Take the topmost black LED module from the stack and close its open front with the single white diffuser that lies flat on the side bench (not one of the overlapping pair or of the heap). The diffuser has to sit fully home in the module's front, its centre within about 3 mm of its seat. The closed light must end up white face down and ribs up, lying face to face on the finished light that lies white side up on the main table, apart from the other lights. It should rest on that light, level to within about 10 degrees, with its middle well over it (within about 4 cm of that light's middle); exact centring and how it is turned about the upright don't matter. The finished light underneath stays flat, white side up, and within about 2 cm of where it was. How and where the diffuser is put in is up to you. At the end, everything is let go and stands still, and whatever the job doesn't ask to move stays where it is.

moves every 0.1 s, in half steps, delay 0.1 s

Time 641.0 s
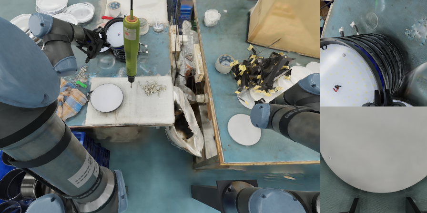C565 R616677314500600500451500587060 L437644403539576551441564450009

R449500491500468500500 L461408441
R434498478500470500500 L446400411497504500491
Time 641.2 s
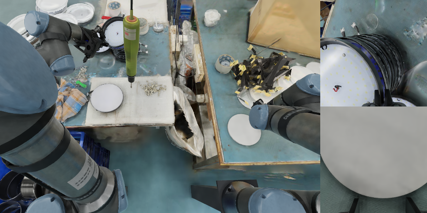C565 R614677314500600500446500584060 L435640401539576551441564450009

R423498469500472500500 L435398387495506503491
R415498454500480500500 L426412358489510506491
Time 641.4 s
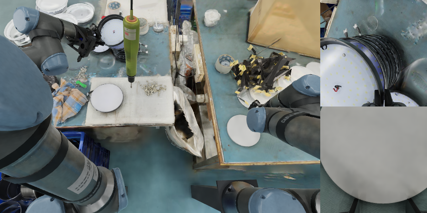C565 R610677313500600500441500581060 L431634395540577551441563450009

R410500441500488500500 L422428336486512509491
R406500431 L418450310481518512491
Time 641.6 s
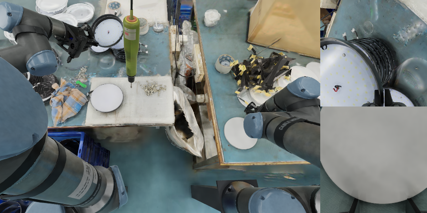C565 R605677310500600500437500578060 L427629387539578548439561450009

R402500423 L415466292477522517491
R407500424 L416480282474524517491
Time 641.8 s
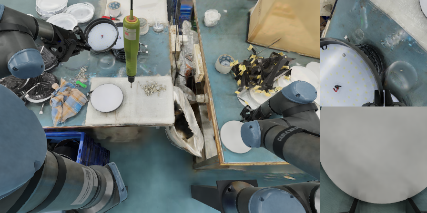C565 R599677306500600500437500577060 L421626375539582543435557450009

R413500427 L418486281473524518491
R430500443 L426490280473526518491
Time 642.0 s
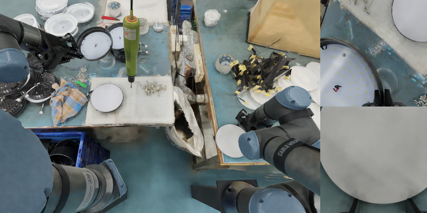C565 R593676301500600500436500577060 L416625362537585536431552450009

R450500457 L432492283474528517491
R467500473 L455496284478536515491
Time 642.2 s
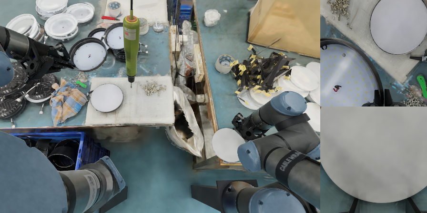C565 R589677297500600500436500577060 L411625349536589529426546451009

R482500484 L474500286482544514491
R494494495 L507508289488554511491
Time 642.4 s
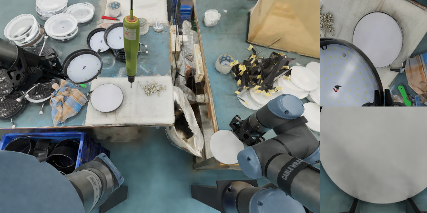C565 R587677296500600500436500577060 L408625336534591522421541455009

R501488501 L534512291492564506491
R510468509500508503500 L568518305495566503491
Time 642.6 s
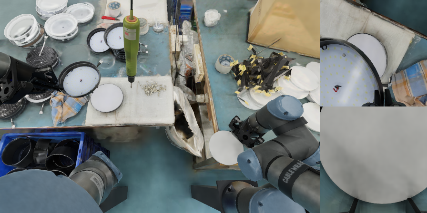C565 R587676296500600499436501577060 L409625323535592516415538463009

R517446518499514507500 L592522319499564501491
R521412527497532516500 L625524349500554500491
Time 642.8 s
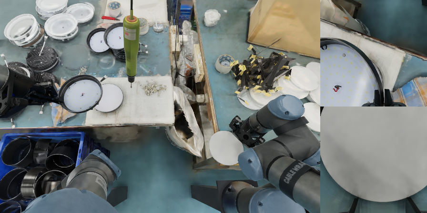C565 R588675296500600499438500578060 L413626312536593510411537475009

R523382531493550523500 L649526373500546500491
R523356534490570532500 L675528401500532500491
